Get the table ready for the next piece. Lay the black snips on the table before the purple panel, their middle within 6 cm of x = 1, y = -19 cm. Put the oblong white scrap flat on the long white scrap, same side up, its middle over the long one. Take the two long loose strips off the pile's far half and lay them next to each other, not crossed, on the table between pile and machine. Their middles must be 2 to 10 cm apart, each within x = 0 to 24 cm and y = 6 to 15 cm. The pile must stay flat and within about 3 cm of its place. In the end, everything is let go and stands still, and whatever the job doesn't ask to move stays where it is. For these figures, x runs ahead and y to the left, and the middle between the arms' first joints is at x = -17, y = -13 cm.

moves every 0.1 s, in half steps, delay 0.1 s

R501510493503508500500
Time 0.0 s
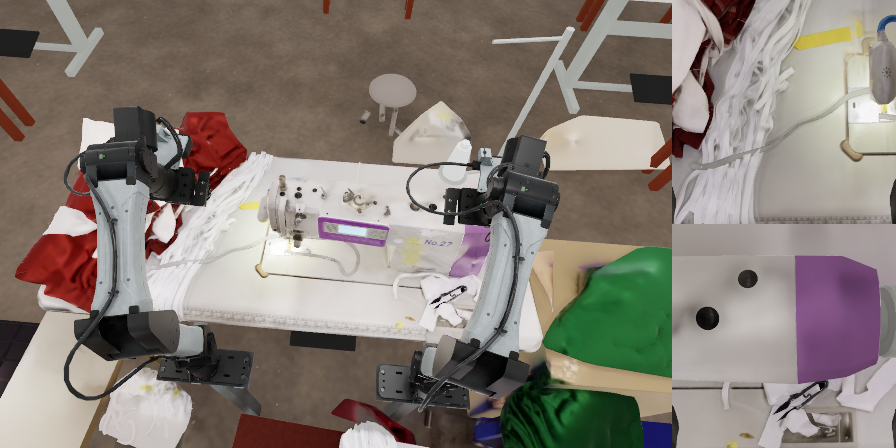C558 R574667363499586550600505494098 L429663373505586551599501490098

R502520486503514500500
R507544469510534498483
R512556457518550495483
R516570447524568492476
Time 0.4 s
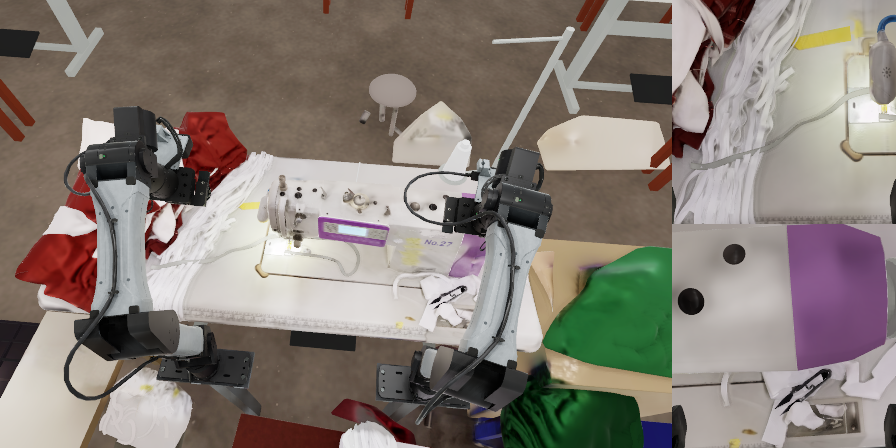C558 R573674358502587549599506485086 L429663373505586551599501490098

R526570448529580489485
R535572453530586485478
R543576456532592483486
R549586461532594480480
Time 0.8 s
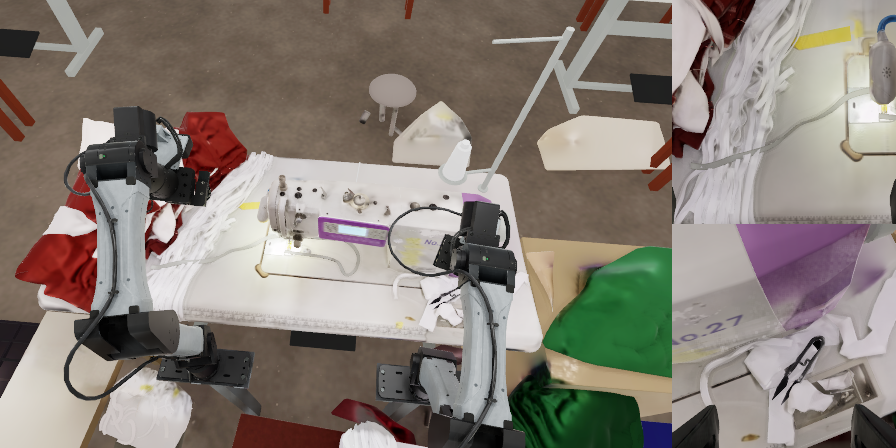C558 R574692345525583550588502452054 L429663373505586551599501490098

R554596465534596477487
R560602490534584474489
R563602514537572471495
R563590541537554471500
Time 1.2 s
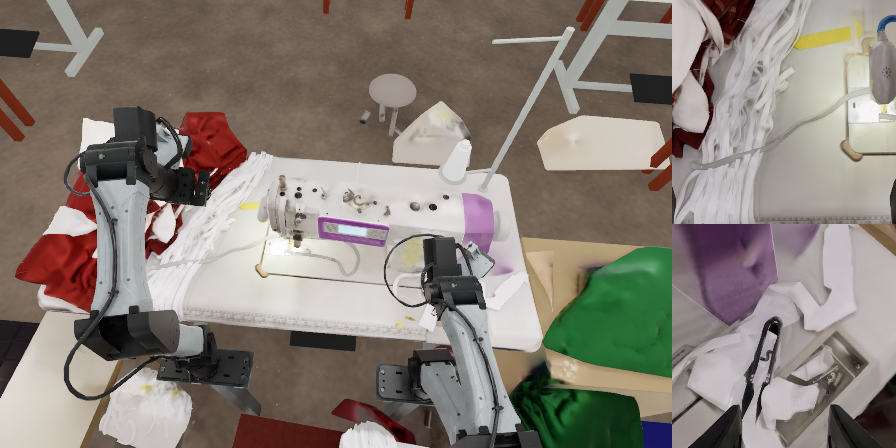C558 R580714338551576540564497424037 L429663373505586551599501490098

R554584560538538473500
R540564569536524479500
R531548569535516483500
R521518563532512489500
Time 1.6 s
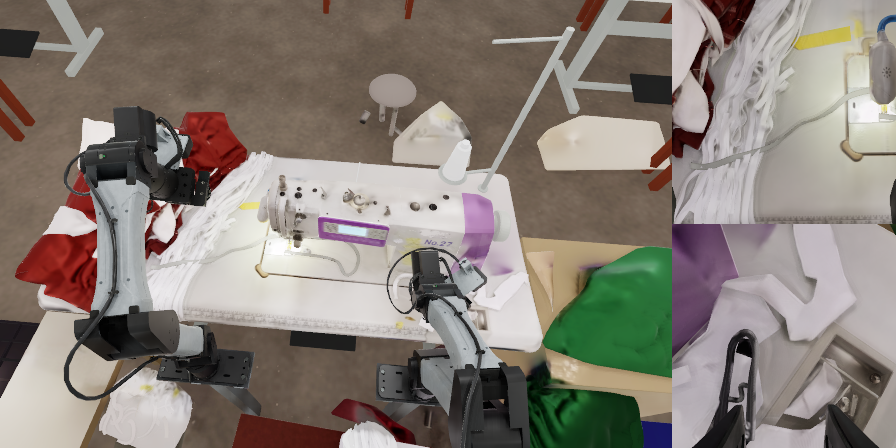C558 R585730341562570535555494416037 L429663373505586551599501490098

R516502550528508490500
R514488535522506491500
R514488518515506492500
R513490507508506491500
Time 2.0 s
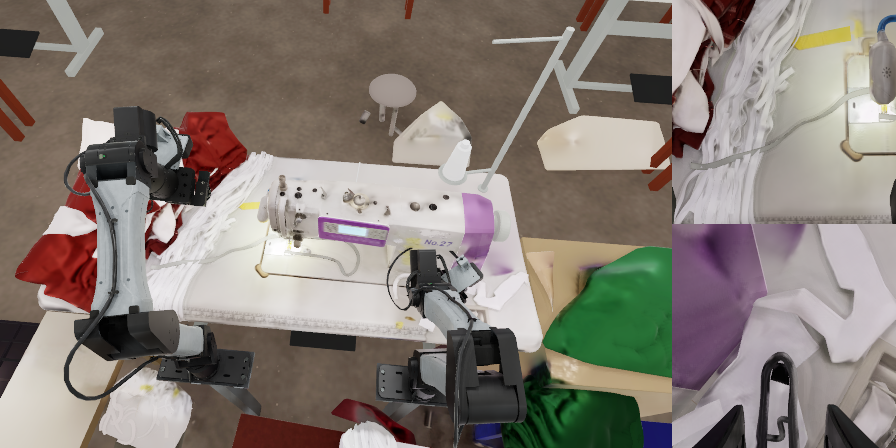C558 R586733348563566541553502415037 L429663373505586551599501490098

R513492498504506493500
R513494495501506493500
R511494494501506493500
R510494495501504493500
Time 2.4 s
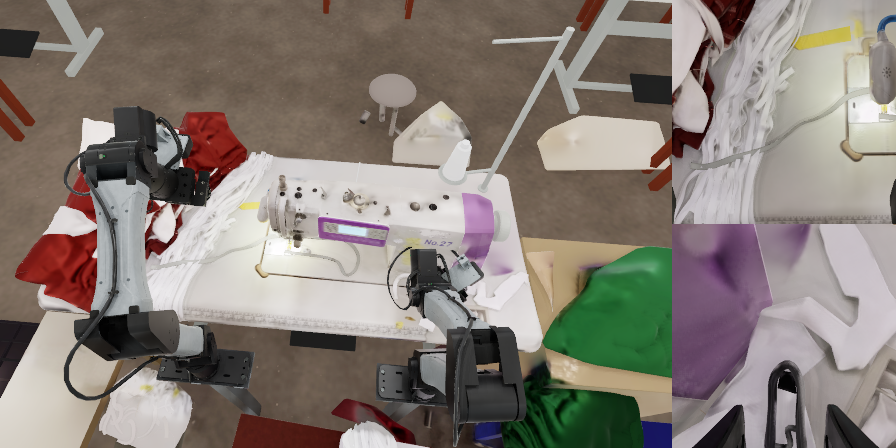C558 R586733349565564542552503415037 L429663373505586551599501490098

R507496495
R504498498
hold
hold
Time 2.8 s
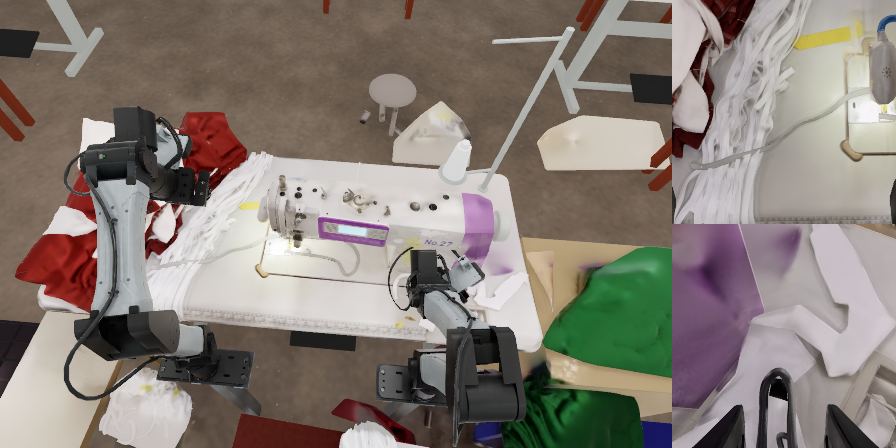C558 R587732349567562541551502414037 L429663373505586551599501490098

hold
hold
R500516506
R502530510
R502530510
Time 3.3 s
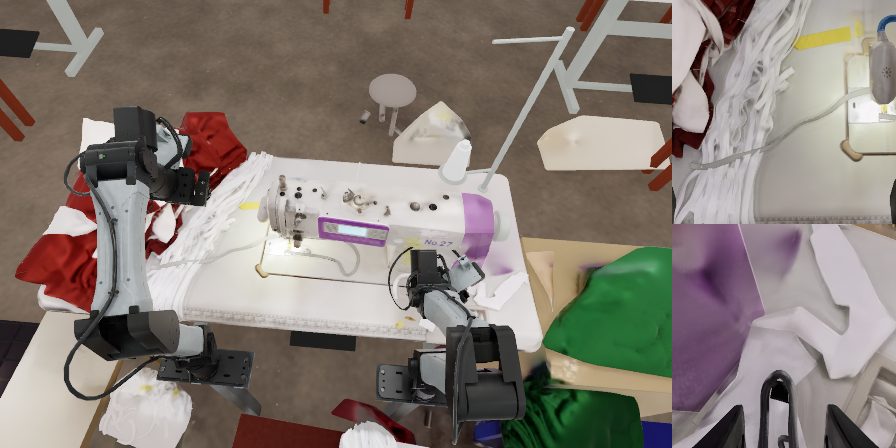C558 R588734349567562540550501414037 L429663373505586551599501490098

R500526508
R499518513
R496520510
R498520509
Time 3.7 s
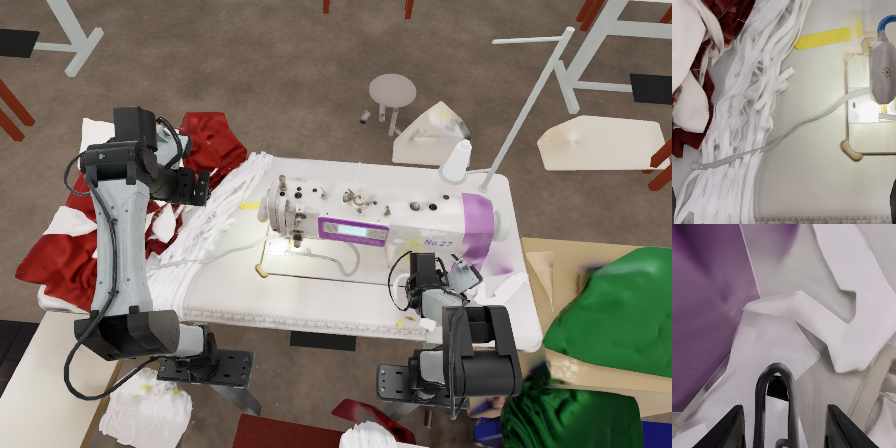C558 R588738349568562540550501413037 L429663373505586551599501490098

R496512507
R496510507
R497512506
R496518504
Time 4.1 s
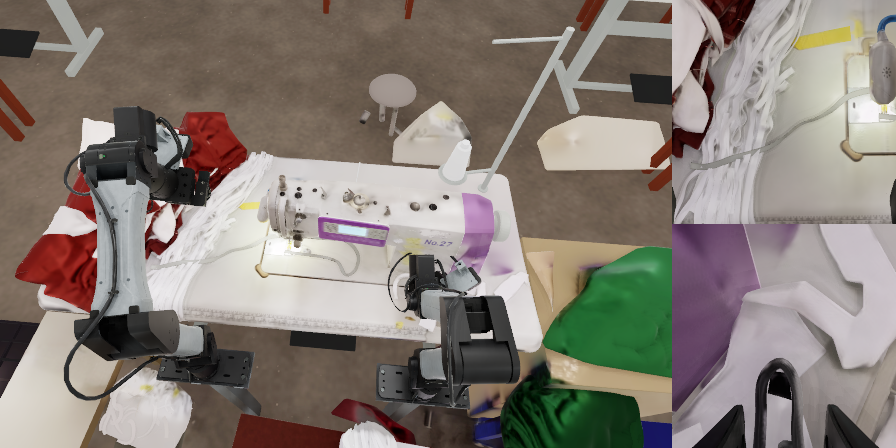C558 R588740349568562540550502413037 L429663373505586551599501490098

R497516503
R496512502
R496512499
R494510497496496504463
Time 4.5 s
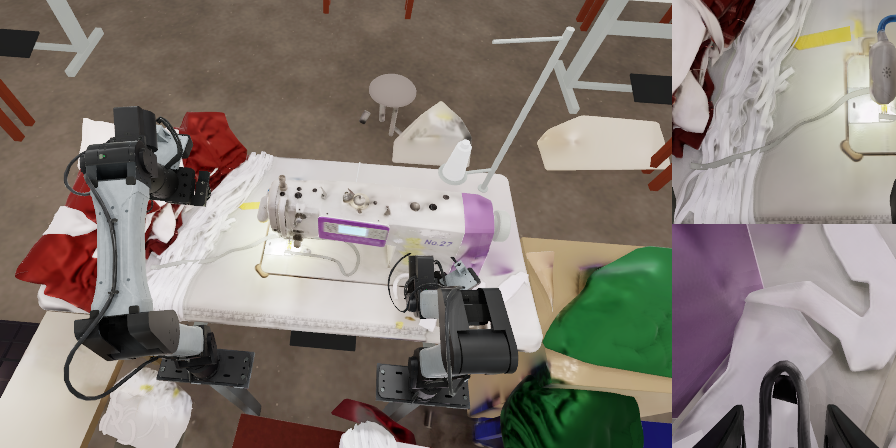C558 R589741350568560541549504413037 L429663373505586551599501490098

R494510497494496503463
R494512495493496505474
R494512495493496505474
R494512495493496505474
R494510495493496505490
R494510495494496503490
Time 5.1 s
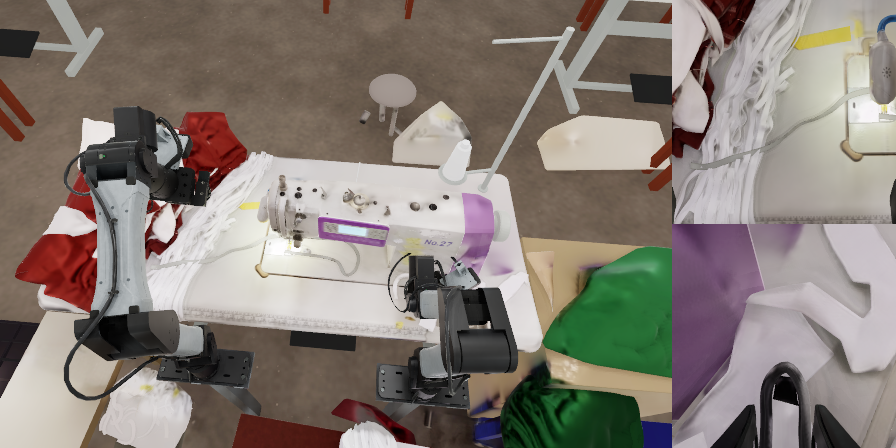C558 R589741351568560542550504413027 L429663373505586551599501490098

R494510495494496503490
R494510495494498503490
R496510496494498503490
R496508496
R496508496
R496508496
R496508496
R497508497
R497506497
R497506497
R497506497
R497506497
R497506497
R497506497
R496500499
R496494499
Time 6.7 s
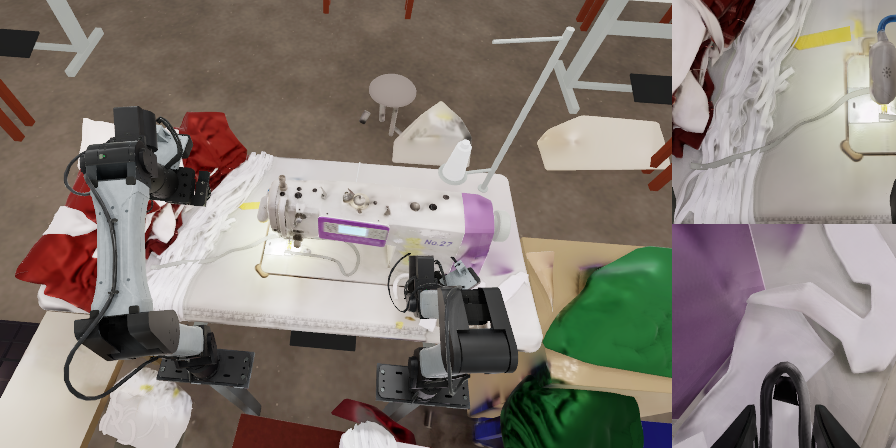C558 R589741351568560541550503413027 L429663373505586551599501490098

R487490499
R479484500
R472472498
R469458499
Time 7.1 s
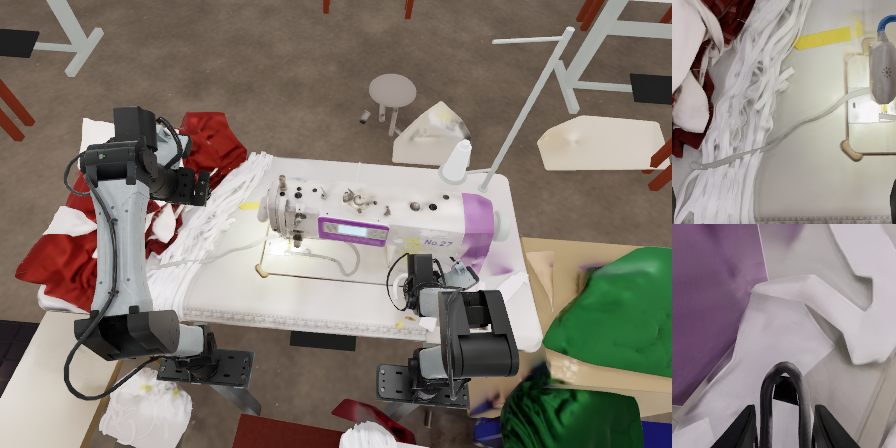C558 R586741350566563540551501414027 L429663373505586551599501490098

R469438493507504498490
R471418490513508495490
R457408496518506492490
R445412498521502489490
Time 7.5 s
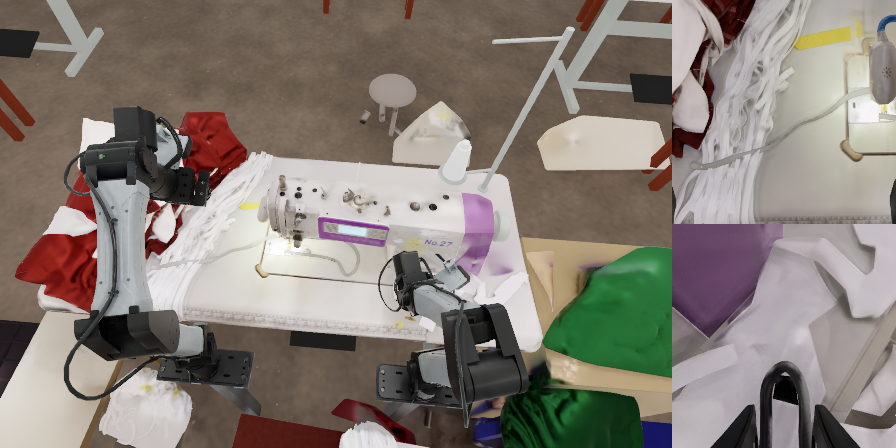C558 R578737347561569539556497417027 L429663373505586551599501490098

R425430499519496488490
R414442502522494488490
R403450511525490488490
R396454519529488489490
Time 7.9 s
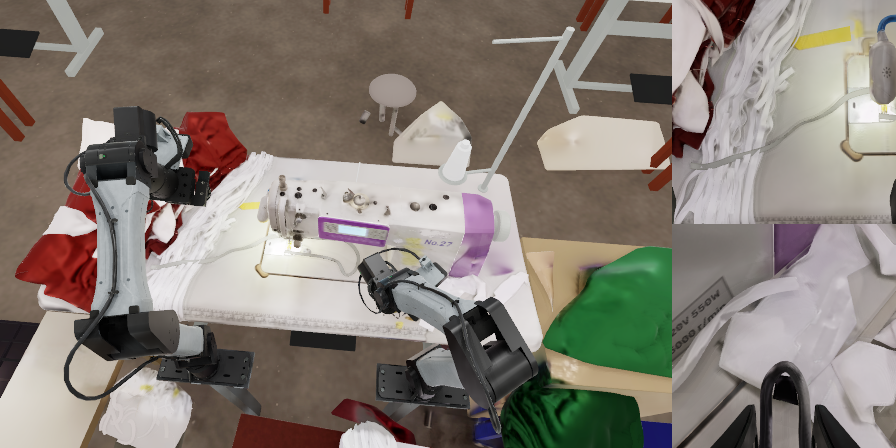C558 R562733345556571543565495424027 L429663373505586551599501490098

R385454525534486493490
R375454530535484497490
R367458533535480500490
R358464533533478503490
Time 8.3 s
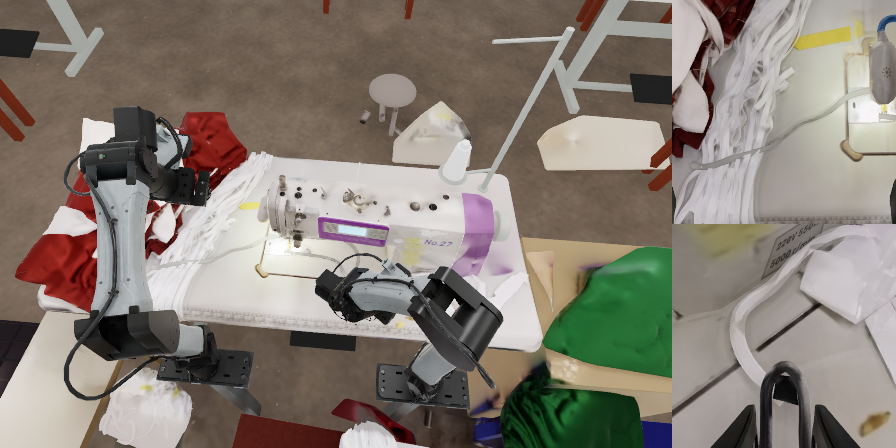C558 R539732345551569552575493435027 L429663373505586551599501490098

R384498532530480503490
R409528531529484504490
R449538529529492504490
R462534533530496509490
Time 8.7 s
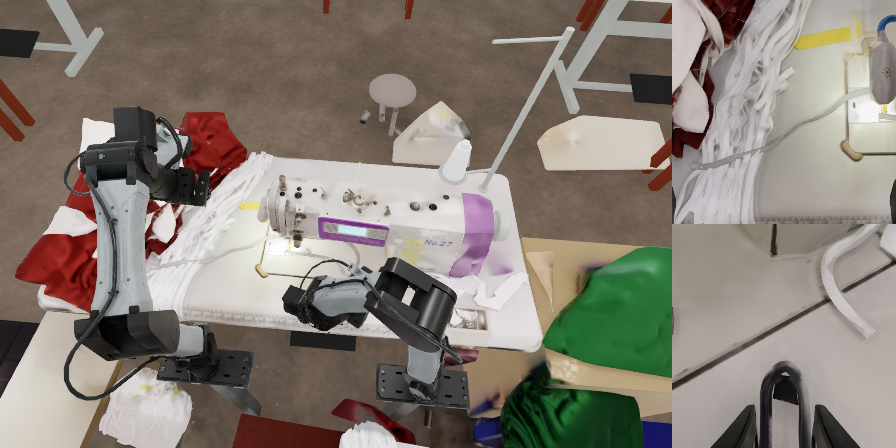C558 R526739345548567556581491442027 L429663373505586551599501490098

R470512535530496511490
R475498534529496510490
R476498529525496512490
R476496527522498512490
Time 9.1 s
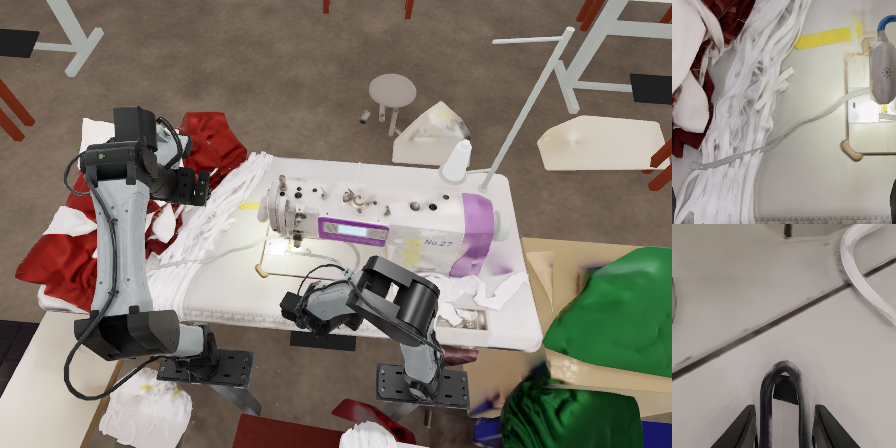C558 R525741346548564559581493442027 L429663373505586551599501490098

R476496524520498513518
R476496524519498512518
R476496524519498512516
R475498521518498513500
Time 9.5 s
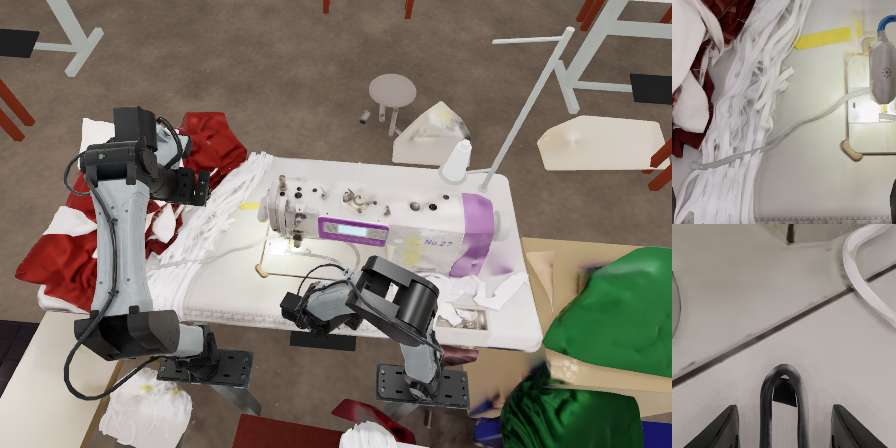C558 R525741346548564560581494442043 L429663373505586551599501490098

R475498521516498512500
R478498518515498511500
R482498516512498508500
R488496510509498505500
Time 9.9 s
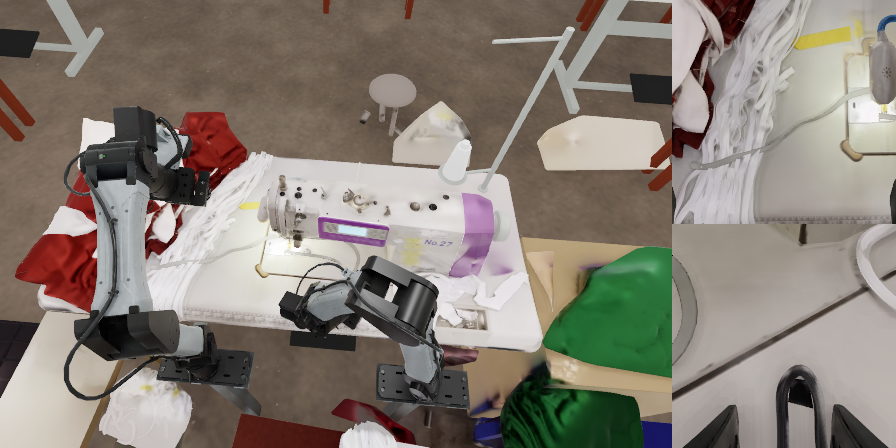C558 R523741348545562564582500442043 L429663373505586551599501490098

R495496506506498503500
R499496501
R503494500
R503494500
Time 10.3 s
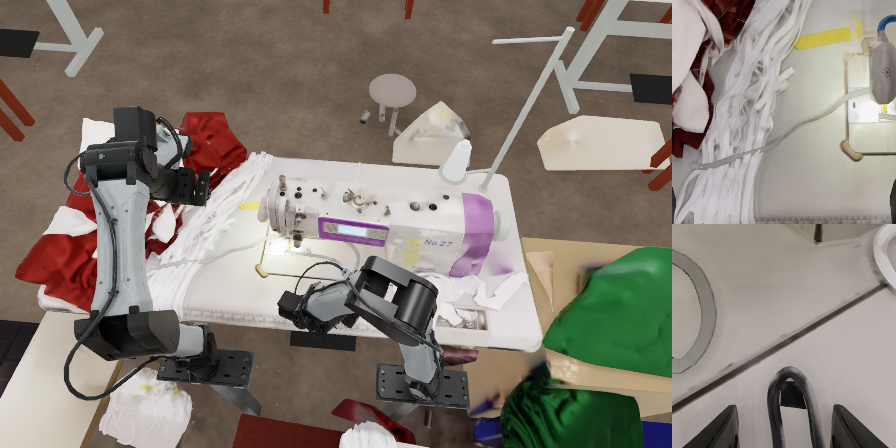C558 R521742349543562565582504443043 L429663373505586551599501490098

R506494500
R506496500
R506496500
R506496500
R506496500
R506496500
R503496500
R503496500
R503496500
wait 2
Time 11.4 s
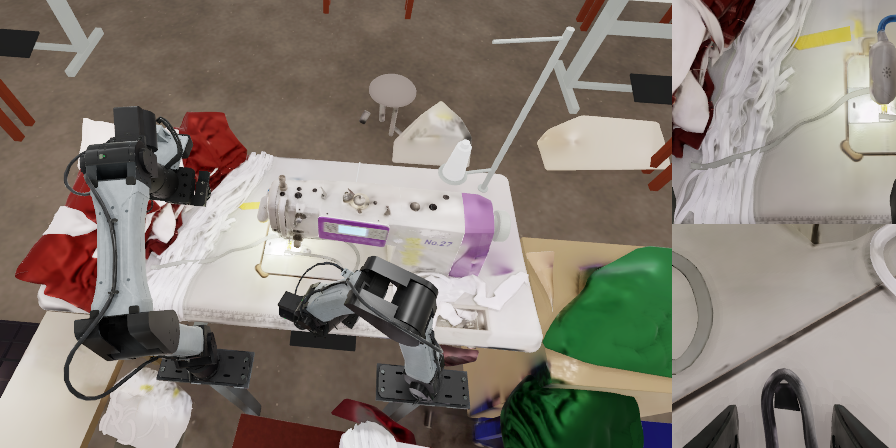C558 R522741349544562565582502443043 L429663373505586551599501490098

R499496501
R497496503
R497484503
R497472503
R503444500
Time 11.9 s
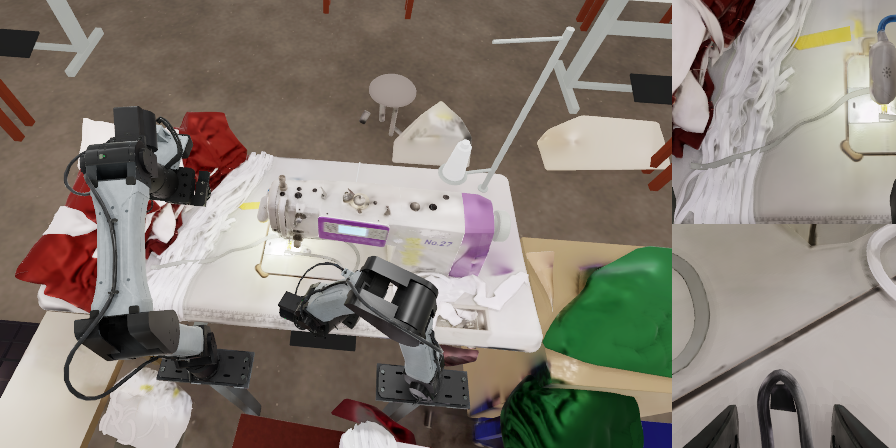C558 R523741349545562565582501443043 L429663373505586551599501490098

R508420500499500504500
R538420491491496510506
R569430481479492514506
R607458466467488516508
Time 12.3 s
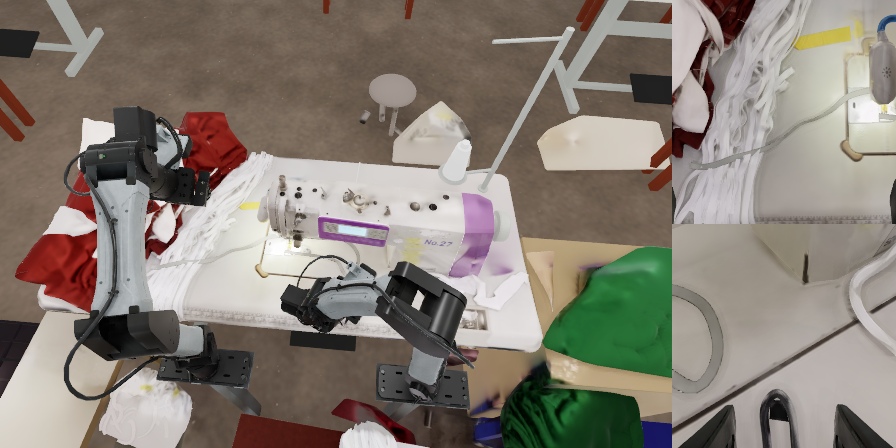C558 R527728348539564566583507444048 L429663373505586551599501490098

R622480452455484516505
R618502442447476519500
R605514436442468525500
R588524434440462524500
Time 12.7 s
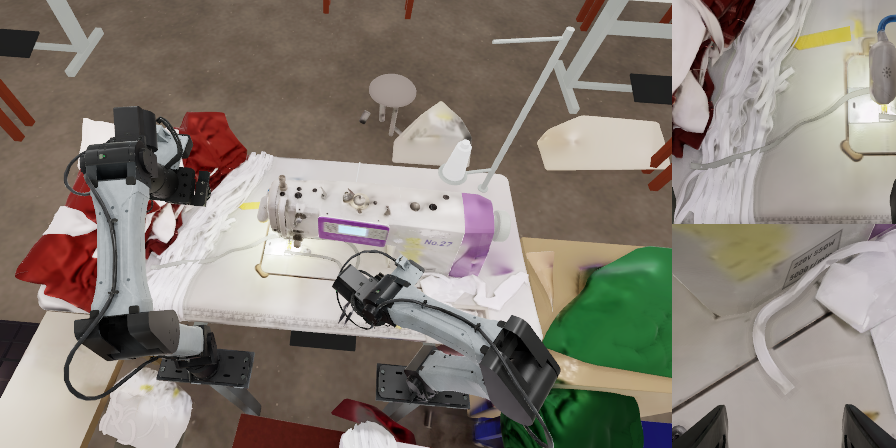C558 R550724341530579553581508442053 L429663373505586551599501490098

R568530435442458525500
R540540447449454523500
R522548461458454522500
R499542483477458519500
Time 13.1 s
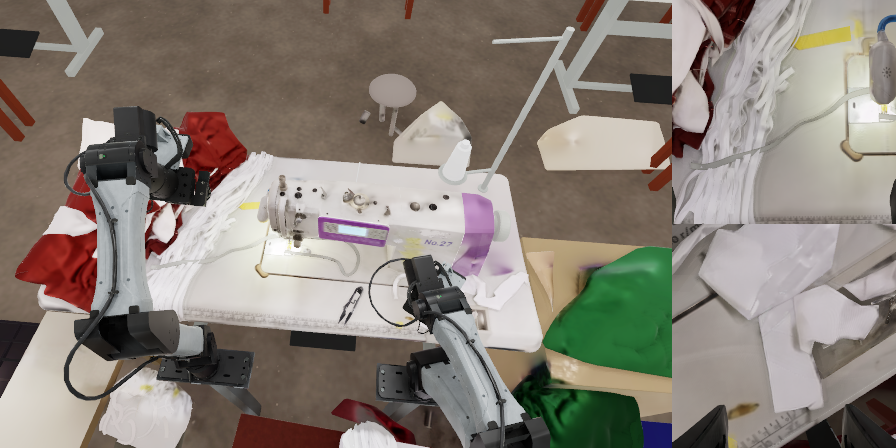C558 R566729330520593530583500444053 L429663373505586551599501490098

R486532503492464517500
R480516519503472514500
R481506526510482509500
R484496532513490509500
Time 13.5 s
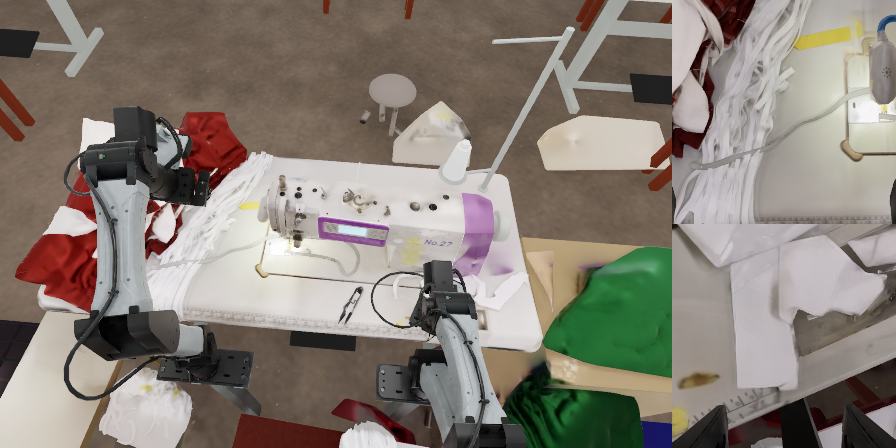C558 R565734326513596524590499456053 L429663373505586551599501490098

R486494530515494508500
R489494530515496508500
R489494530513496507500
R491496524510498507500
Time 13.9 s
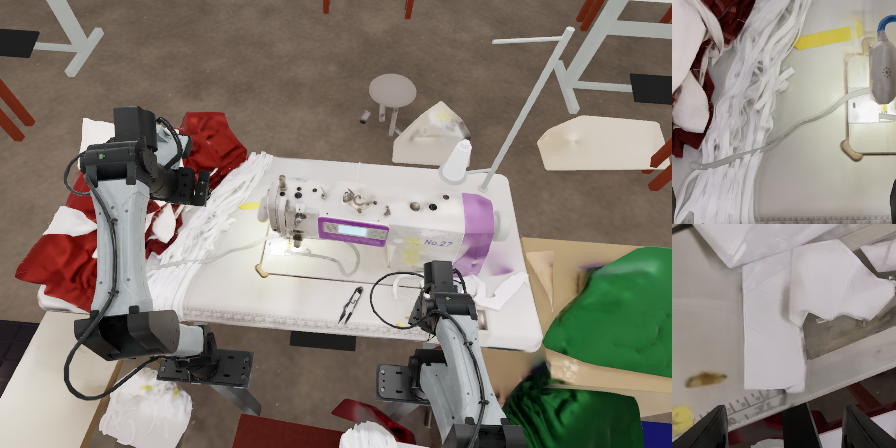C558 R564733328511596526591502458053 L429663373505586551599501490098

R494496519507498504500
R496498510
R499500504
hold
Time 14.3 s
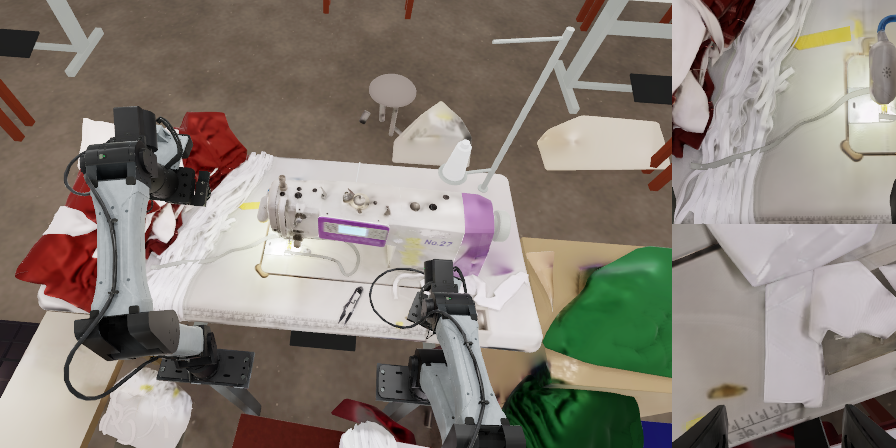C558 R563733330508595530591505459053 L429663373505586551599501490098

hold
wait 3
R507512498
R515526498
R513536498
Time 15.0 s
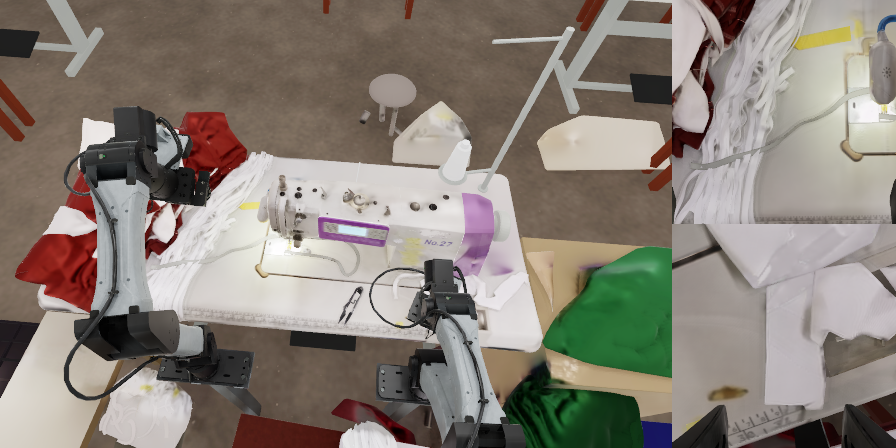C558 R564735330509595529590505458053 L429663373505586551599501490098

R507538501
R500522508
R498518511
R498516511
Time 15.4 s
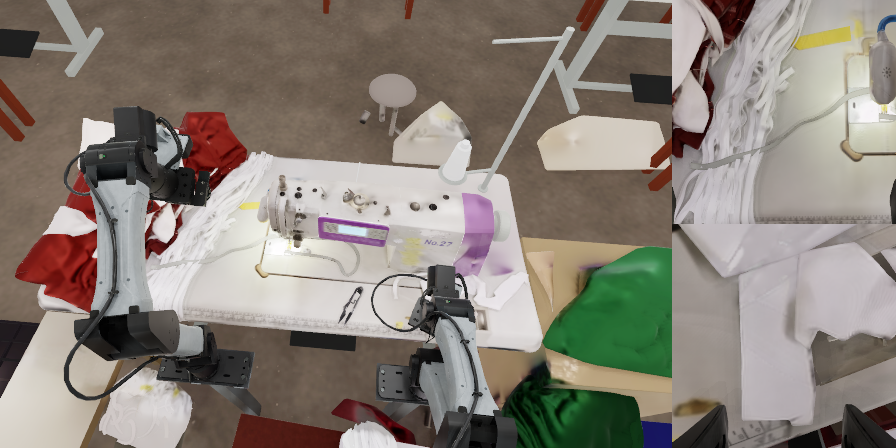C558 R565740329509596528590504457053 L429663373505586551599501490098

R499518507
R499516504
R499514507
R500516506
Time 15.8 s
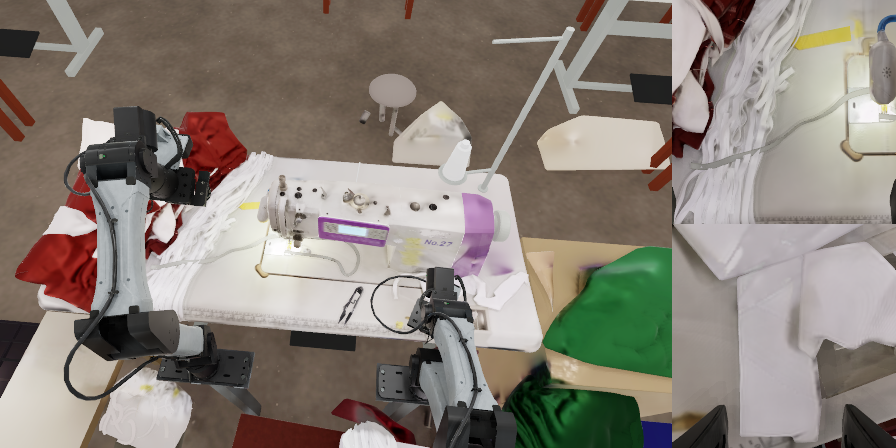C558 R565742329509595528590504457053 L429663373505586551599501490098

R499518504
R499512504
R499508504501500501460
R499508499499500501460
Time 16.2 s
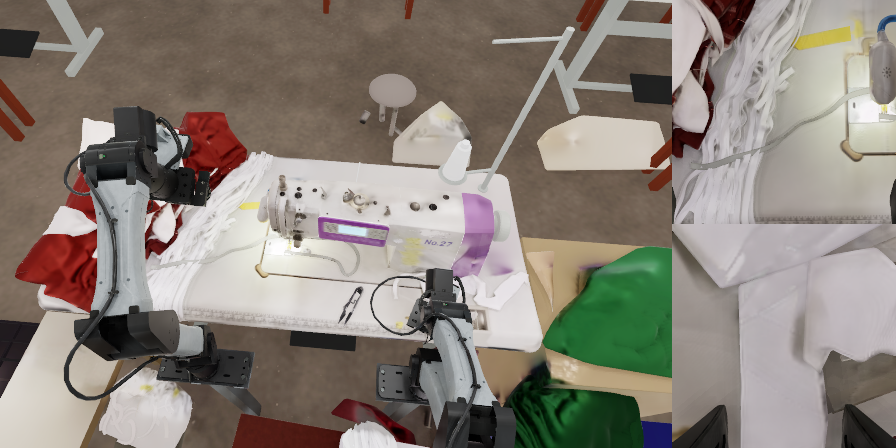C558 R565744331509595530590505458044 L429663373505586551599501490098

R500508494497500500465
R498508493497500500464
R498508493497500500464
R500508494
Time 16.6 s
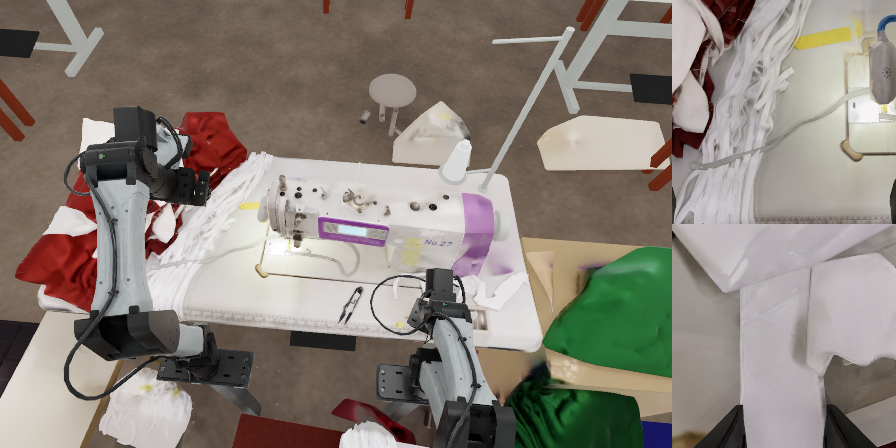C558 R565744331509595531590505458036 L429663373505586551599501490098

R500508494
R500508494
R498508493
R500508492
R498508490
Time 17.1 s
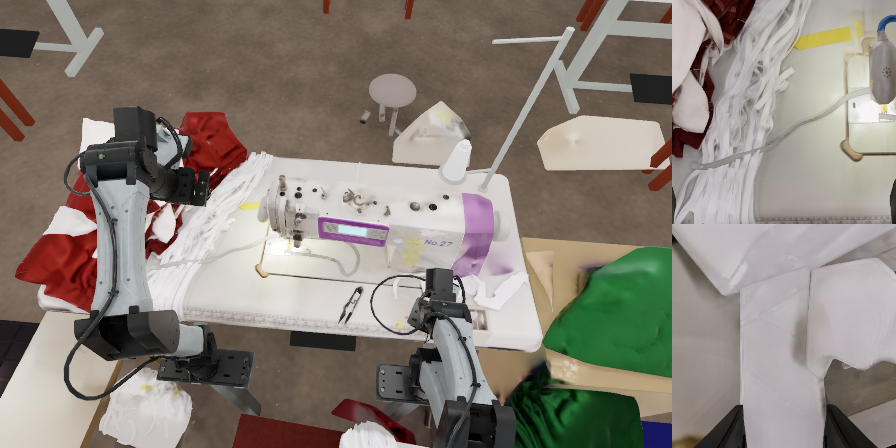C558 R566744331509595531590505458036 L429663373505586551599501490098

R498508490
R497508492
R498508490
R498508490
R498508490
R498508490
R498508490
R495502490
R495496490
R494482489
R491466489
R498442490
R510420498
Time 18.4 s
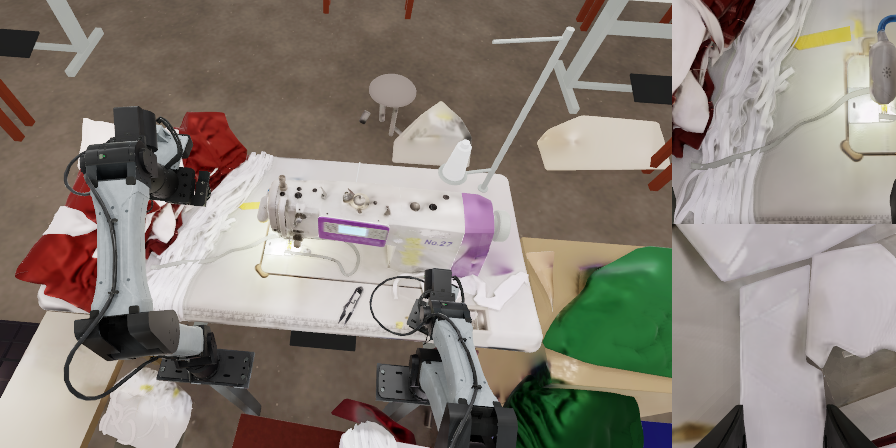C558 R565742329509596528591504458036 L429663373505586551599501490098

R548418506503508500490
R582432505501510501490
R609452505500510500490
R615464513500502500490
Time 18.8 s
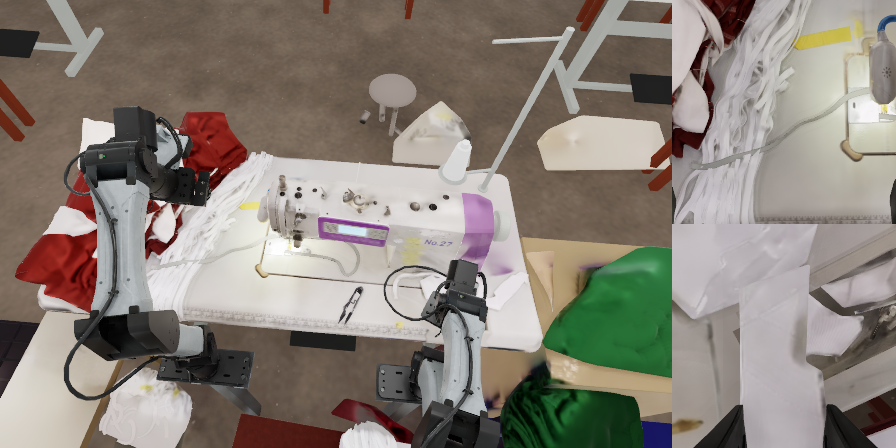C558 R577734328513596526583504444036 L429663373505586551599501490098

R626470540504496498490
R644470564511496494490
R658472585515498489490
R664476596516502485490
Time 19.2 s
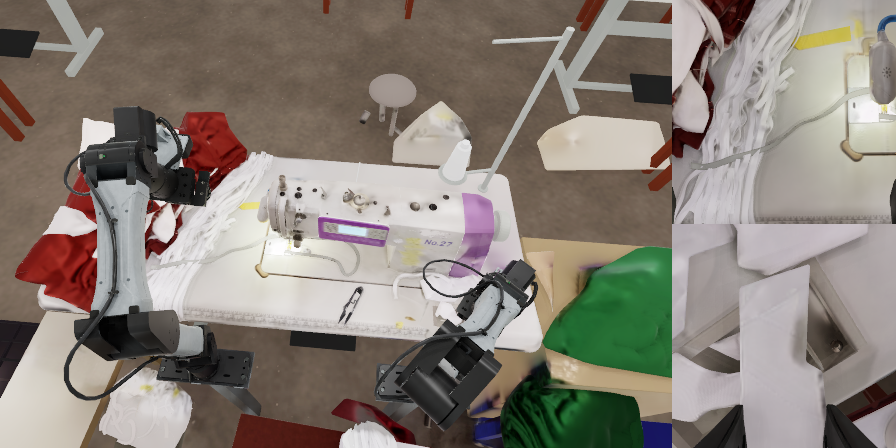C558 R596735331508598519579506438036 L429663373505586551599501490098

R638478602516502485490
R612482603515502487490
R569484582514500488490
R540482563511500491490
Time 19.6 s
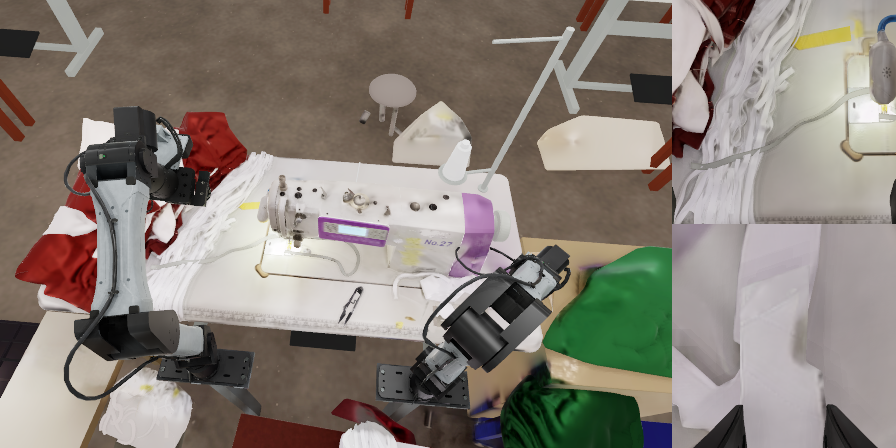C558 R614737343511597522578505437036 L429663373505586551599501490098

R519478542510500493490
R515474530508502494490
R517474523507502493490
R517474523507502493490
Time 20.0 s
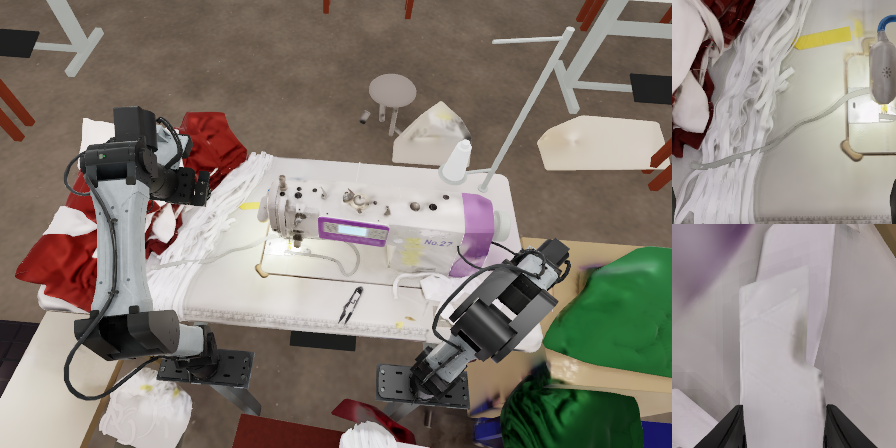C558 R614738346512597523578505437036 L429663373505586551599501490098

R515474522507500493490
R516474521505502494490
R515478516505500494490
R507486510
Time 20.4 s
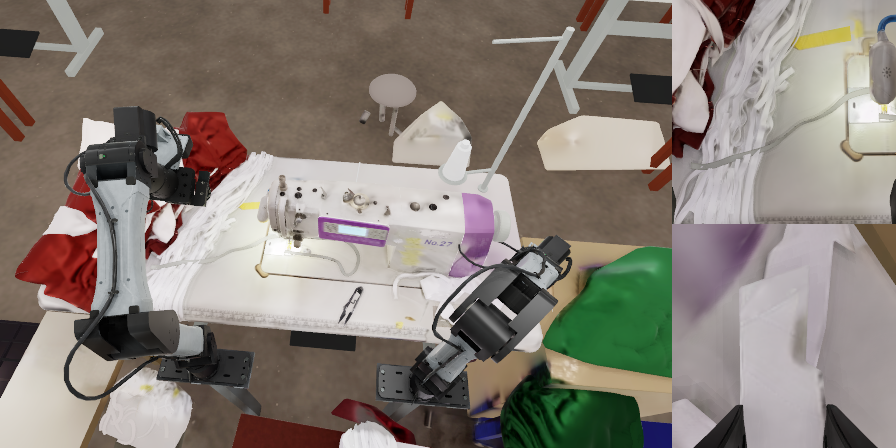C558 R616736348514596525578505437036 L429663373505586551599501490098

R500496500
R499498499
hold
R500512500
R501522501
R504530501
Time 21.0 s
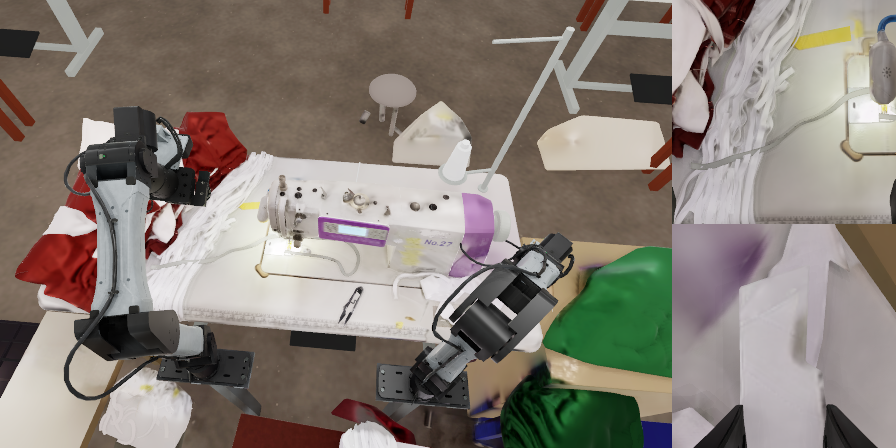C558 R617735349515595526578505437036 L429663373505586551599501490098

R501532499
R497534494
R495532493
R495534493
